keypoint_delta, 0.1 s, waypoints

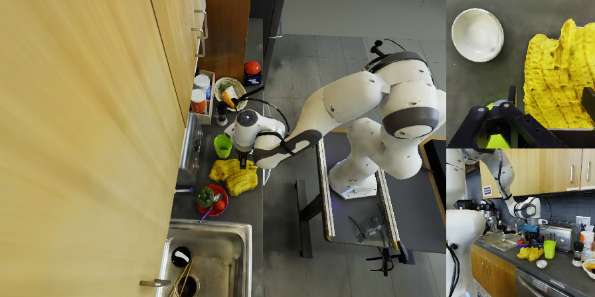R 82 1012 457, 2 100 2, -3 2 -100, 72. Camera 1226, 0 89 45, 100 1 0

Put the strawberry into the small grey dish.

R483500451504501491484499505
